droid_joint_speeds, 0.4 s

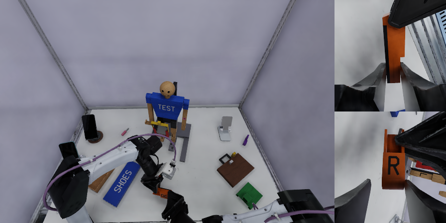R joints 96 67 22 9 44 -51, 108 -32 112, 64 65 -41, 43 15 89, 51. L joints -44 103 76 -65 46 65, 151 24 111, -51 -51 -69, -86 40 33, 19. Camera -79 -18 836, 69 -1 -72, -2 -100 0

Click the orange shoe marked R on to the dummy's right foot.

[-0.07, 0.08, 0.00, 0.09, -0.07, -0.05, 0.42, 0.00, 0.00, 0.00, 0.00, 0.00, -0.01, 1.00]
